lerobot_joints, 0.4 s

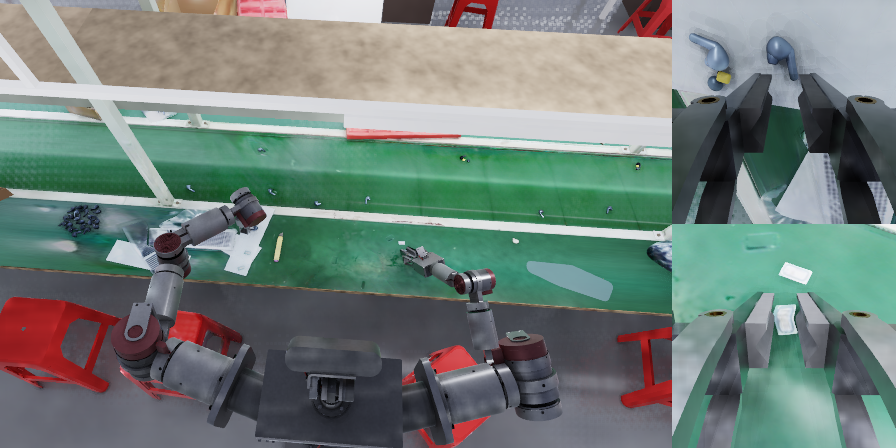R joints 115 -74 -88 -87 30 67 -14, 529 -240 19, 62 35 -70, 48 -88 -1, 15. L joints 13 67 -4 -53 -68 77 50, 585 371 34, 22 14 -96, -96 18 -20, 18. Camera -141 -7 1375, 49 3 -87, 7 -100 1
{"right_j1.pos": 114.6, "right_j2.pos": -74.1, "right_j3.pos": -87.8, "right_j4.pos": -87.0, "right_j5.pos": 30.4, "right_j6.pos": 67.2, "right_j7.pos": -14.2, "right_grip.pos": 18, "left_j1.pos": 12.8, "left_j2.pos": 67.2, "left_j3.pos": -4.4, "left_j4.pos": -53.3, "left_j5.pos": -68.5, "left_j6.pos": 76.7, "left_j7.pos": 50.3, "left_grip.pos": 22}

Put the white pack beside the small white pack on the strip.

{"right_j1.pos": 115.4, "right_j2.pos": -74.2, "right_j3.pos": -90.2, "right_j4.pos": -90.4, "right_j5.pos": 33.3, "right_j6.pos": 67.5, "right_j7.pos": -18.2, "right_grip.pos": 11, "left_j1.pos": 10.1, "left_j2.pos": 64.0, "left_j3.pos": -9.8, "left_j4.pos": -64.2, "left_j5.pos": -71.0, "left_j6.pos": 80.1, "left_j7.pos": 47.4, "left_grip.pos": 37}
